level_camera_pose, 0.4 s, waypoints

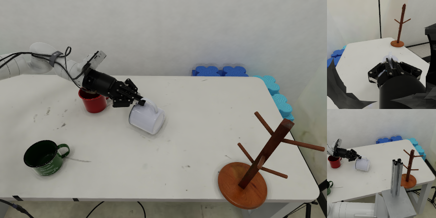R -73 514 521, 92 30 -26, -28 2 -96, 14. Camera 637, 1 73 69, 100 -1 0
R482629380592530474472502404014

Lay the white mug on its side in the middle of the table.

R482629380586545475470503405028
